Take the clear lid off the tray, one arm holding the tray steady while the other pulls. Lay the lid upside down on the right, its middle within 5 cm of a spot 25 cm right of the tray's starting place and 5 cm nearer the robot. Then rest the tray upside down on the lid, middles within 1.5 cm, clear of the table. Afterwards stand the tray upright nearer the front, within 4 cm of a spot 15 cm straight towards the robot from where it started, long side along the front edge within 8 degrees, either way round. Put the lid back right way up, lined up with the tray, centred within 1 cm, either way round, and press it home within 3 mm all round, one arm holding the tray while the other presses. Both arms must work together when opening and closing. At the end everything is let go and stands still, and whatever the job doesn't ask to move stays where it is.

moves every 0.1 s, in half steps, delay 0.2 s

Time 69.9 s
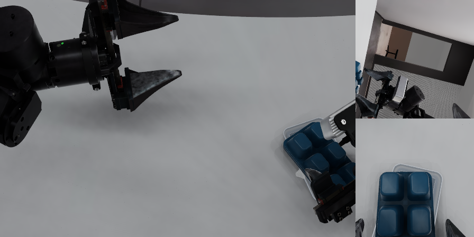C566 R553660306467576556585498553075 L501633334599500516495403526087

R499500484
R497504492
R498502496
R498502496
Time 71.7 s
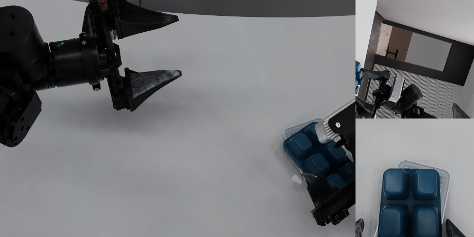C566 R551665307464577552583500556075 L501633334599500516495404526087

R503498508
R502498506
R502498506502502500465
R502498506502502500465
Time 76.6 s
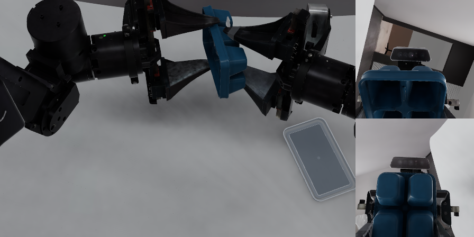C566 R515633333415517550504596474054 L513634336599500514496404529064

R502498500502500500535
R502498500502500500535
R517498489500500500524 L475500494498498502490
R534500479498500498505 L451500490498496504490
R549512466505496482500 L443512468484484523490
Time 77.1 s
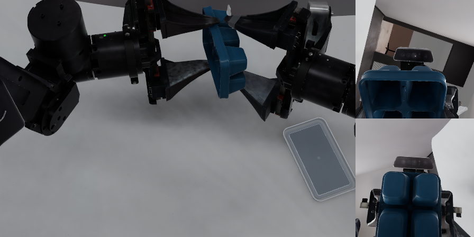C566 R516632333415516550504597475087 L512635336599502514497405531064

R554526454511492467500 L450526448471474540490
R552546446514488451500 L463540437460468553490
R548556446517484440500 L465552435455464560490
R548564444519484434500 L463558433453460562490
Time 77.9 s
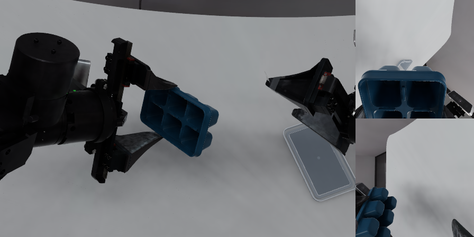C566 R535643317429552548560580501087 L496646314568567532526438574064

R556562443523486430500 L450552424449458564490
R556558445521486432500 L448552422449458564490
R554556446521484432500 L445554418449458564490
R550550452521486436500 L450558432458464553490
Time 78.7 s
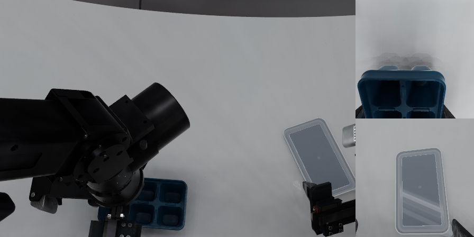C566 R554661298474576559595509530087 L484664292502600501508499600064

R507510493499500492500 L492512497
R502506494 L492506495
R502508494 L492506495
R503508492 L492504495498500504524
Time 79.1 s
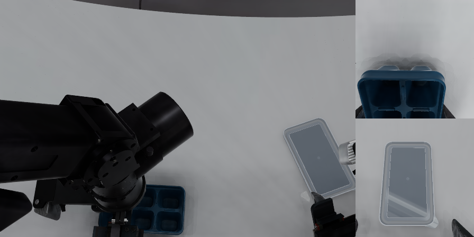C566 R555661298479575562595499532087 L484666292502600501508499600064

R503510492 L492504495498500504524
R501508492 L492478495498500504517
R502506494 L494452494
R502504496 L498434498
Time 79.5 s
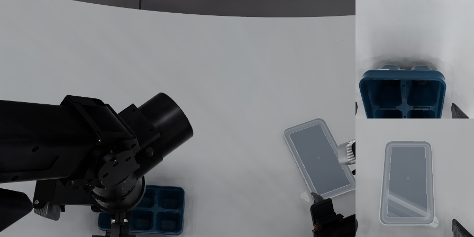C566 R555662297479576562595500532087 L483666291500600500508500600086

L498434498
L496460496
L496484496
L498496498
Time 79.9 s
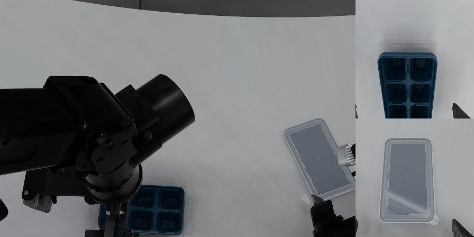C566 R556662297480577561595500532087 L483655291501600501508499600087

hold
hold
R497516512
R492530523
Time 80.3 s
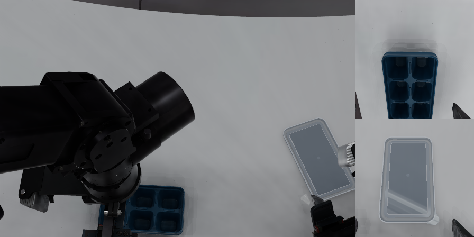C566 R556662297480577561595500532087 L483655291500600500508500600087

R489530537
R487526543508500501500
R491520537506500502500
R492516529
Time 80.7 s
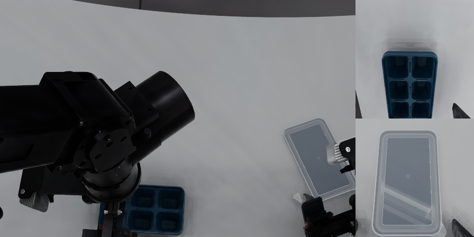C566 R554670300480578559595500532087 L483654291500600500508500600087

R495508514
R496506498
R497508492496500500468
R497508492496500500468
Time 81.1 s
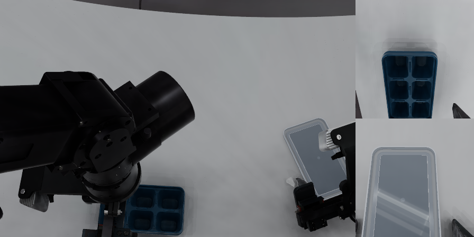C566 R553671305480575562595499532087 L483654291500600500508500600087

R497508490496498500481
R499508490496498500487
R497508490496498500488
R497506490496498500488
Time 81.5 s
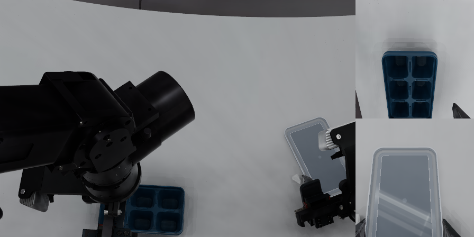C566 R553671306480575563595499532068 L483654291500600500508500600087

R497486492494500502490 L505494510509506489500
R495466492494500502490 L510488521517512481500
R475440512490504525490 L523480542529522466500
R455422534488510547490 L531474558541532455500
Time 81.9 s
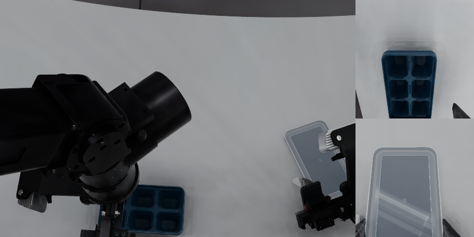C566 R553669303479578559595501532068 L483653292506600504510495599087

R439424539481514564490 L539468567546538444500
R433434537474518572490 L546464571550542442500
R431434540474518574490 L550460570551542440500
R429430544476518576490 L550454568553544440500
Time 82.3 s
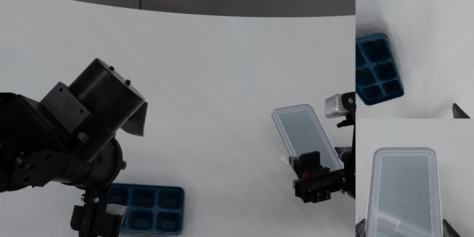C566 R543657309457574551590537522068 L487649303538589525523465591087

R429428544476518576490 L548450568555544439500
R430424548478518576490 L547450566557544439500
R432420550480518576490 L545450563557544439500
R430418550480518578490 L543444561557544437500
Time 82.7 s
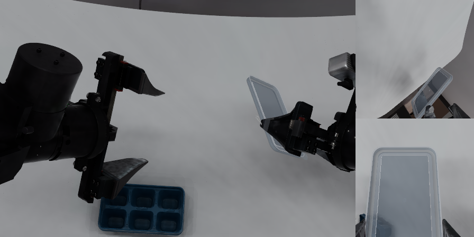C566 R530648315432558545564577499068 L494643315573559534524432569087

R434418549482516574490 L538442555555544439500
R438416549484516572490 L534440551556542441500
R453426540490514557490 L525450534546532452500
R464436531496510544490 L518460521535524463500
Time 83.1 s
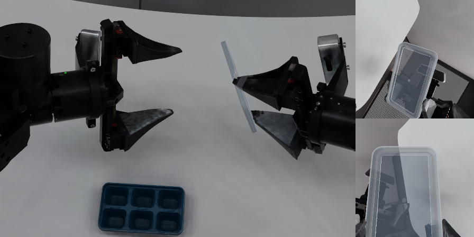C566 R518639322417532546523594477068 L502637328595519525507409541087

R482452524504506526490 L509472507522516480500
R495464516509504511490 L502484498511508491500
R501472512510502503490 L500492494506504496500
R501476512512502501490 L500496496506502498500
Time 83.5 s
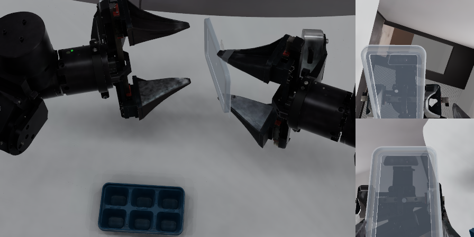C566 R513634324415520548505595470068 L504632331599501517496404528087

R501476512512502501490 L500496496506502498500
R501474512512502501490 L500498496
R501478508510502501490 L500498496
R500486506506502502490
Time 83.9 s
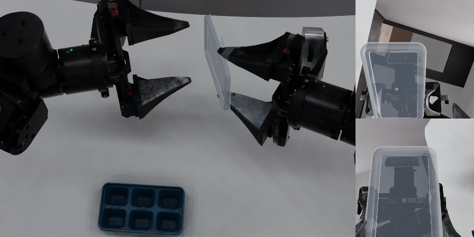C566 R513632325415519549504596471068 L504632331599500516496404527087

R500494504
hold
hold
hold
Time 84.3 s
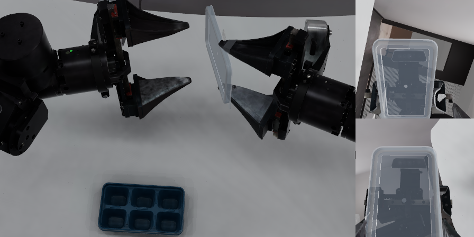C566 R513631326415517550504597474068 L504632331599499516495403526087

hold
L518500501
L536498501500498502500
L546498504
L543500509500496504500
L533502509
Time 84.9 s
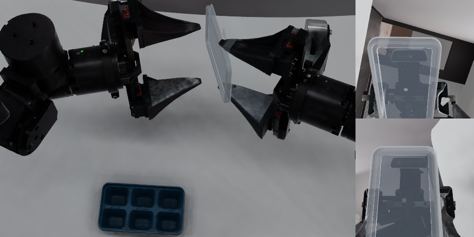C566 R513631326415517550504597474068 L510631330599500515496403525087

L527504508
L515502507
L506502506
L500500506498498500468
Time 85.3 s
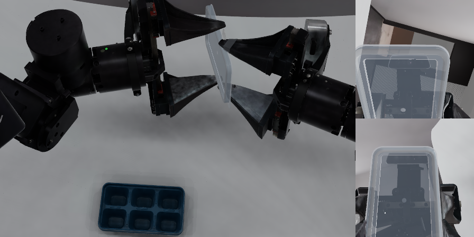C566 R513631326415517550504597474068 L515631331599501516497403524087

L500500504500498500468
L500500504500498500480
L500500504500498500487
L500500504500500500487
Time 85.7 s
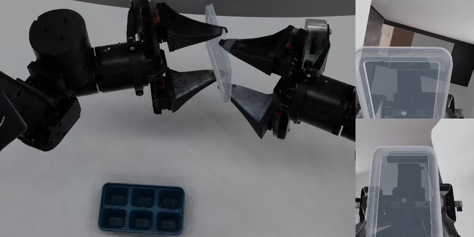C566 R513630326415516550504597474068 L515632331599501516497403524068

L500500504500500500487
R502500498500498500521
R502500498500498500521
R521500484502498498514 L480502496498498502490
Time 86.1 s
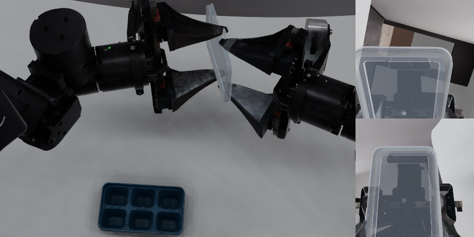C566 R513630326415516550504597474074 L515632331599501516497403524068

R538498475504498498500 L457504489496498502490
R531514459527486488500 L450510474483488519490
R514530451548476478500 L452514458473478534490
R498542446564468473500 L464528447461470545490
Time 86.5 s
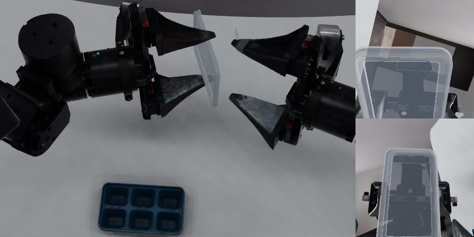C566 R518631322414516549506598479087 L508634330598507521501405530068

R490544451572466472500 L470544446456466552490
R486544451576466472500 L470548446452464554490
R488544451576466470500 L467550444452464554490
R486546449574466470500 L463552441450462556490
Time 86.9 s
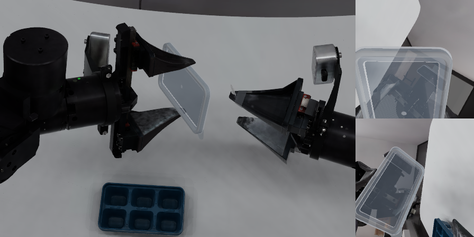C566 R517640313408514537523595522087 L503638320584542533519418554068

R486550449572464470500 L463550439448462556490
R486554447572464470500 L461546439450460554490
R488554447572464470500 L459548437450460554490
R488556445570464470500 L457544435448460556490
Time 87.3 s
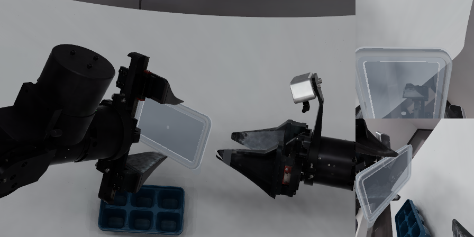C566 R515648304404518523529569566087 L498646309555577532528447580068

R488556445570464470500 L455546433448458556490
R488554447566466473500 L452546432450460556490
R490554451564468473500 L452544432452462556490
R495544460550474478500 L462546451467472539490
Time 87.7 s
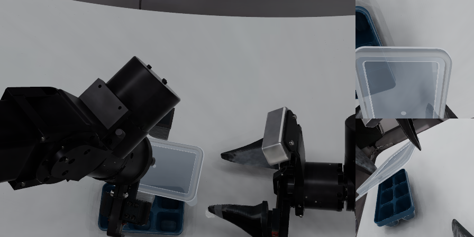C566 R512658295405528512520528594087 L492653298520597514519482596068

R497534468539480483500 L471552466480482524490
R498520480519490490500 L485532485491492511490
R501510488506496496500 L491512491496496506490
R502506494 L494502494
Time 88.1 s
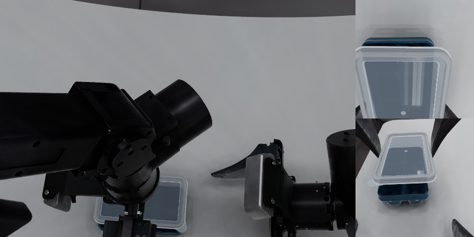C566 R511663290407536508509500600087 L488661292502600501509498600068

R502504494 L493502493
R502504494 L494502494
R502504494 L493502493
R502504494 L494500494
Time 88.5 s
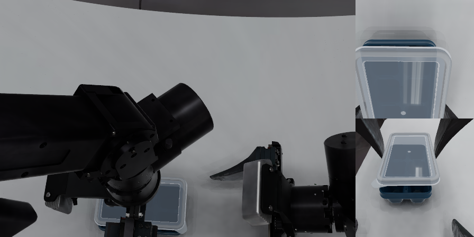C566 R511664290407536509509499600087 L488661292502600502508498600068

R502502496 L496500496
hold
hold
hold
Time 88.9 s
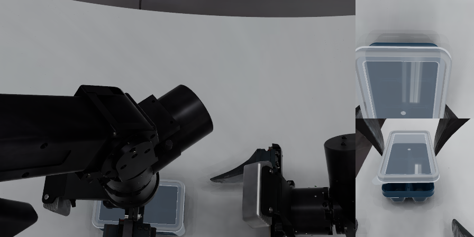C566 R511664289407536508509500600087 L488661292500600501508499600068

hold
R482512501
R464526505500498502500
R448536508
R443536513
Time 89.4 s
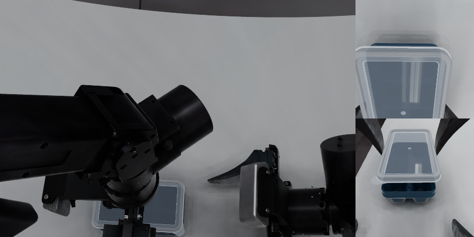C566 R508667289407536506507500600087 L487661292500600501508499600068

R455524510
R467514509
R485510507
R496512504
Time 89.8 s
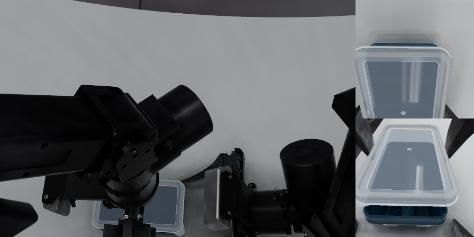C566 R499671290406534506506499600087 L487661292500600501508499600068

R502512504500504494500
R504512502500504494500
R504512502498504494460
R504512504500504494460
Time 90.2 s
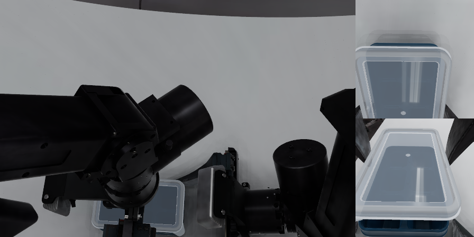C566 R498671290406533505506499600087 L487661292500600501508499600068

R504512504500504494468
R504512502498504494487
R504510502498504496488
R504510502498504496488
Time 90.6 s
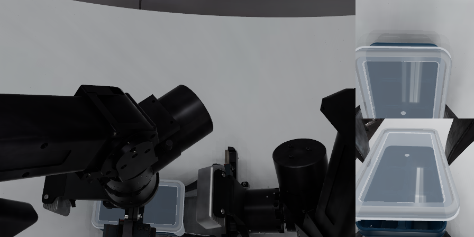C566 R498671291406534506506499600054 L487661292500600501508499600068

R504510502
R504510502
R504510502
R504510502
R504510502
R504510502
R504510502
R504510502
R504510502 L504506500
R504510502 L508512497500502498490
R504510502 L506512500
R504510502 L504510500
R504510502 L502510498
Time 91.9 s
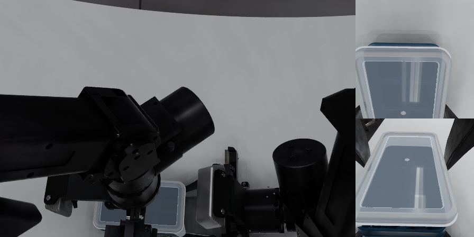C566 R498671291406534506506499600054 L488663292500600501508499600068

R504510502 L500510498
R504510502 L500510498
R504510502 L500508498
R504510502 L500508498
